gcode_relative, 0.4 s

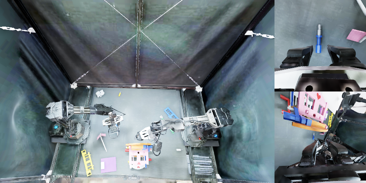R -83 -14 275, -18 59 -79, -37 70 61, 31. L 35 162 67, -25 -8 -97, -30 96 0, 36. Camera -262 9 1215, 47 -1 -88, 2 -100 2

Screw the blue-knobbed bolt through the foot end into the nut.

T1 G91 G1 X0.0 Y0.0 Z0.0 A0.0 B0.0 C0.0 S30.6
T2 G91 G1 X-2.4 Y-0.8 Z-9.0 A0.0 B0.0 C0.0 S36.4
